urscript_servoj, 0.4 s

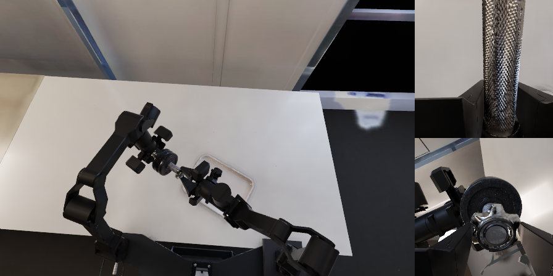R joints 55 100 36 54 -3 114, 259 82 177, 53 83 -16, -42 9 -90, 42. L joints -14 107 94 -79 8 -72, 325 196 144, -7 -12 -99, 85 -53 1, 18. Camera 58 -8 914, 43 2 -90, 7 -100 1
servoj([0.9596, 1.7438, 0.6294, 0.9459, -0.0444, 1.9818]) # right
rq_move(132) # right
servoj([-0.2502, 1.8675, 1.6372, -1.3727, 0.1362, -1.2603]) # left
rq_move(201) # left

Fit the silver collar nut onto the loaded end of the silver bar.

servoj([0.9500, 1.7542, 0.6332, 0.9540, -0.0766, 2.8621]) # right
rq_move(255) # right
servoj([-0.2532, 1.8475, 1.6457, -1.3734, 0.1361, -1.2609]) # left
rq_move(255) # left
